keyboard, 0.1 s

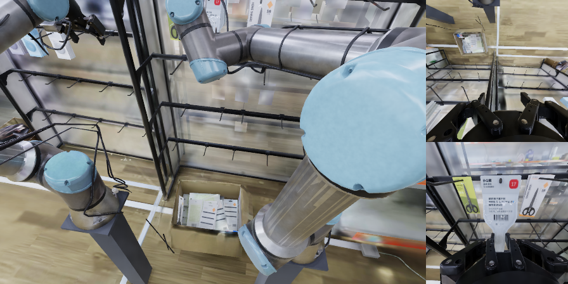R -26 315 784, 11 59 80, 99 2 -15, 30. L -403 308 786, 6 88 47, -99 -1 14, 87. Camera 1453, 0 70 71, 100 0 0

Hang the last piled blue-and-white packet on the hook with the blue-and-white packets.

R> d1 f2 w5 i1 x11
